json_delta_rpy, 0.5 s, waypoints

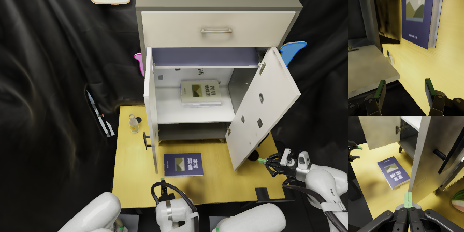R 313 -457 427, 45 71 -54, 88 -46 12, 0. L 259 50 161, 86 16 -49, -49 -6 -87, 69. Camera -88 11 1443, 54 -1 -84, 2 -100 3

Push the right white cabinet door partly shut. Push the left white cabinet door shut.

{"right": {"position": {"x": 51.8, "y": 6.3, "z": -43.7}, "rotation": {"roll": 5.1, "pitch": -1.1, "yaw": 1.5}}, "left": {"position": {"x": -5.9, "y": 77.2, "z": 35.7}, "rotation": {"roll": -1.0, "pitch": -9.2, "yaw": 3.0}, "grip": 0.75}}
